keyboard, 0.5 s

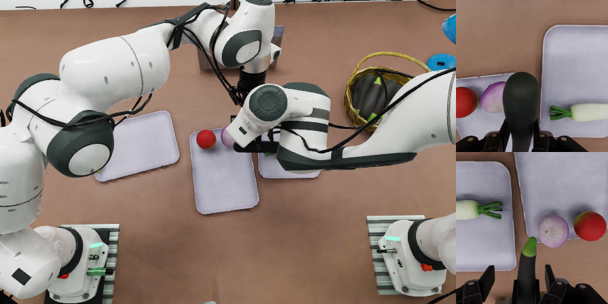R 73 828 375, -1 95 30, -100 -1 -1, 65. L 66 859 438, 0 96 -28, 100 0 1, 32. Camera 1025, 0 95 32, 100 0 0

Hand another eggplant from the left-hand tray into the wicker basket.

R> d1 f21 w6 L> x32
